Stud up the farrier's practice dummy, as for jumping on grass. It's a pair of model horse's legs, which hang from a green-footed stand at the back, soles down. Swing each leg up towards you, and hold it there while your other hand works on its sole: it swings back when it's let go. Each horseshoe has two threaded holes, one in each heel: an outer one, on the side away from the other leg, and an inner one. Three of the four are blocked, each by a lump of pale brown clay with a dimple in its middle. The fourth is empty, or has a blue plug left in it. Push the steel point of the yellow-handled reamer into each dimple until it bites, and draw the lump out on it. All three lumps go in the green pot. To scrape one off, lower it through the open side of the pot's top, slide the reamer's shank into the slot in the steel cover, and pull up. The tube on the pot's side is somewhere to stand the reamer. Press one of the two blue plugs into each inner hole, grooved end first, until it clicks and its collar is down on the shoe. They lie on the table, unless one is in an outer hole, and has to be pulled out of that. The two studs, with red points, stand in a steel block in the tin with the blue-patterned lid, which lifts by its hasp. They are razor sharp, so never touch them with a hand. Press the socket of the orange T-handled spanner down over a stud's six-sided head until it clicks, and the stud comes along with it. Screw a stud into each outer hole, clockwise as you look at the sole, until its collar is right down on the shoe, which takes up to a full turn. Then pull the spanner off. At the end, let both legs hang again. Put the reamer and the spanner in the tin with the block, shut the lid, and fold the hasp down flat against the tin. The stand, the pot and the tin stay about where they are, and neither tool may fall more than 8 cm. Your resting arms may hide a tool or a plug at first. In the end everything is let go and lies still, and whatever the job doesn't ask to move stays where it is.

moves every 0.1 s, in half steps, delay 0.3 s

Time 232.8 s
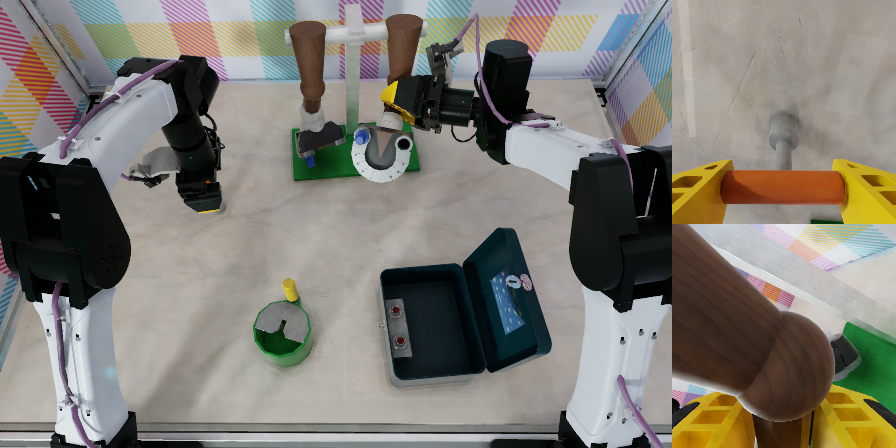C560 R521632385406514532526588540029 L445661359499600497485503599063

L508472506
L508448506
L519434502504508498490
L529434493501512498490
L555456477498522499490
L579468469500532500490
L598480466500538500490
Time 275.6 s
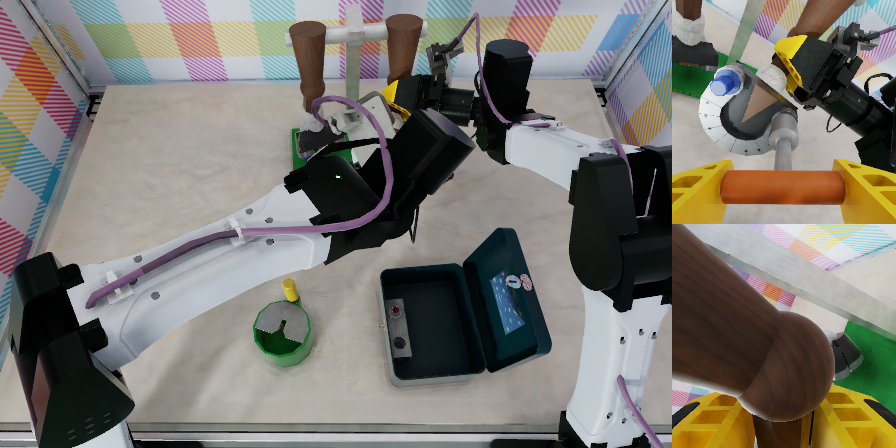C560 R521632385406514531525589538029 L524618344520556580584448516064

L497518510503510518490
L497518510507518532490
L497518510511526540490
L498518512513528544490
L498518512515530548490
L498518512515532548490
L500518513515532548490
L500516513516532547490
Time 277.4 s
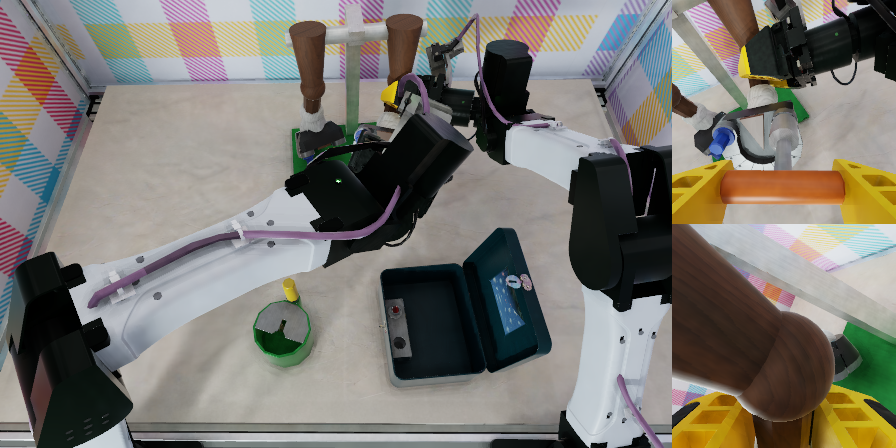C560 R521632385406514531526588540029 L524619345520555581590523462063

L499510517514534543490
L499510517514534543490
L497510516513534541490
L496512517513534541490
L496512517513534541490
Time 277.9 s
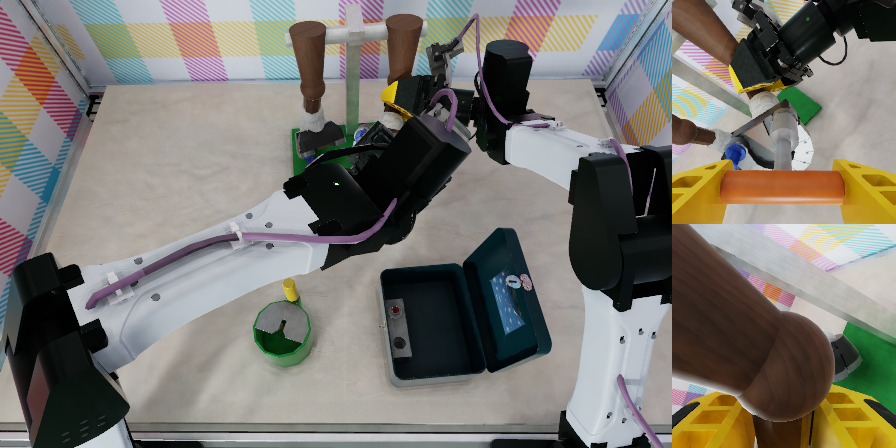C560 R521632385406514531526588540029 L524619345521554582570550449063

L496512517513534541490
L496512517514534543490
L496512517514534543490
L500500500500500500490
L500500500500500500490
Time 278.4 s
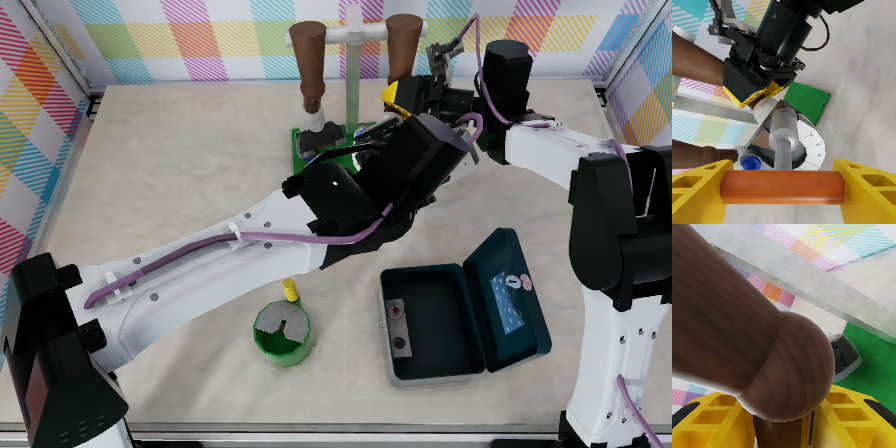C560 R521632385406514531526588540029 L524619345522554581543569442063

L498500499
hold
hold
L500500500501504506490
L498500499503508513490
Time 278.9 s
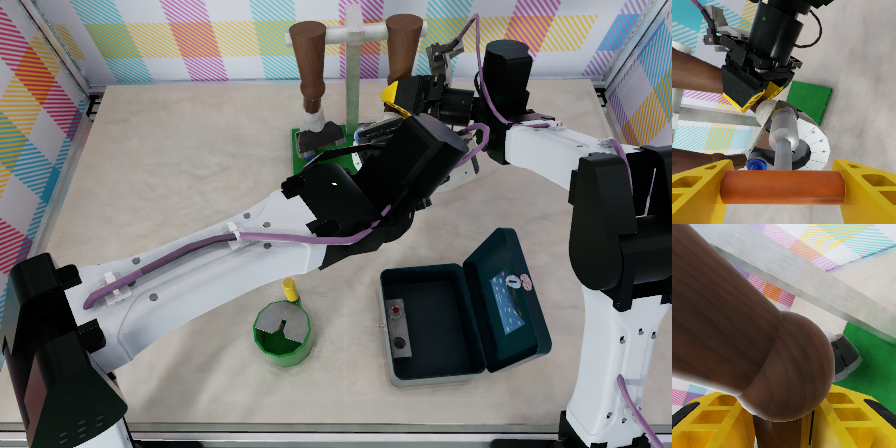C560 R521632385406513531526588540029 L524619345522554581535573442063

L498500499505512517490
L498500499507516523490
L500500500500500500490
L500500500500500500490
L500500497
L498498496
hold
L498498496498498496508
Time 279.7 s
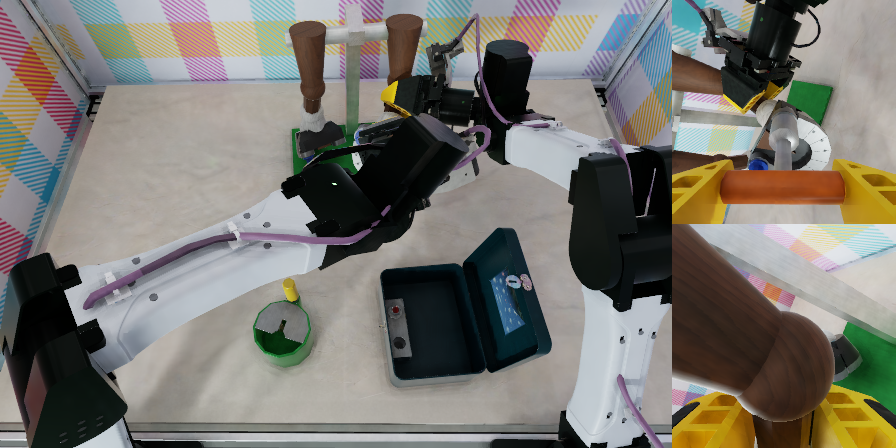C560 R521632385406513531526588540029 L524619345522554581533574442063

L498498496498494493500
L498500496497492487500
L500498497497490485500
L501494493500490487500
L503488487504492488500
L500484484500496490500
L496480486496498492500
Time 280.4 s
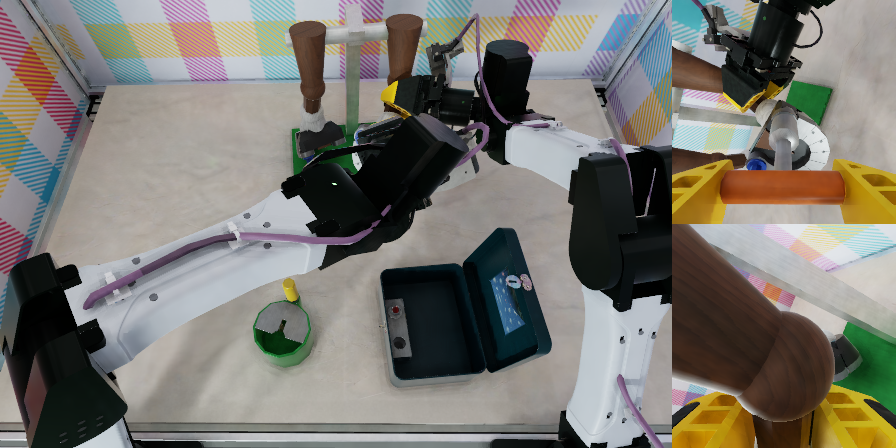C560 R521632385406513531526588540029 L524619345522554581537573442064

L494478485498498493500
L495476478499498494500
L494474469502498494500
L491470464504496495500
L486466457503496497500
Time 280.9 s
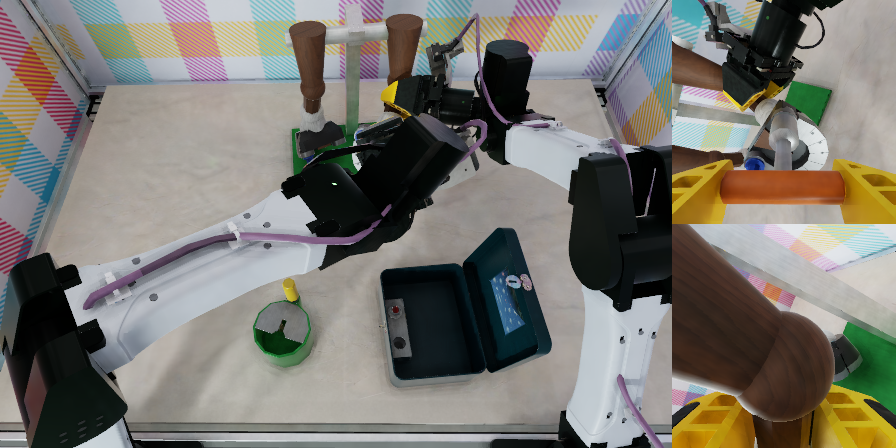C560 R521632385406513531526588540029 L524619345522554581539571442064

L482464452
L481462448
L481464451
L480466455
L479466462498498496500
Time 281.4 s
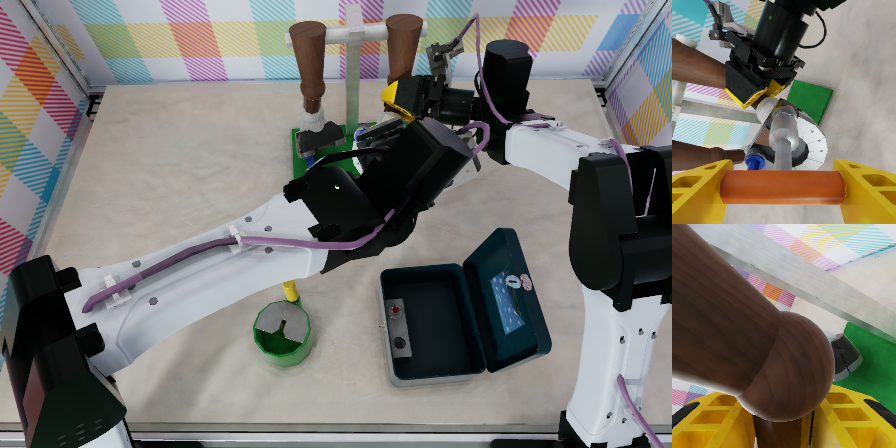C560 R521632385406513531526588539029 L524618344520553582540572444064

L476466463
L476462460
L479462459
L481464464
L481466469
